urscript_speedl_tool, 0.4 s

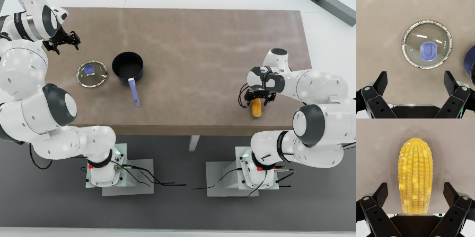R 428 1150 487, -1 95 -31, 100 0 -3, 87. L -523 949 682, -1 100 0, 96 1 28, 87. Camera 1171, 1 94 33, 100 -1 0

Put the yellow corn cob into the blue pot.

speedl(in_tool([-0.001, 0.001, -0.001, 0.00, 0.00, 0.00]), a=5) # right
rq_move(2) # right
speedl(in_tool([-0.001, 0.000, -0.001, 0.00, 0.00, 0.00]), a=5) # left
rq_move(1) # left
